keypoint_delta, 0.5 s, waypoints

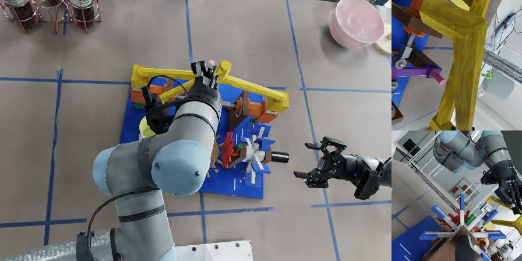R 440 724 203, -100 0 9, 6 -71 70, 87. L 156 563 342, 30 48 82, -42 -70 57, 16. Camera 850, 19 92 34, 98 -20 0

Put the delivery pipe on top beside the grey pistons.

R500500500500503497501497503 L500520500507511491494488509
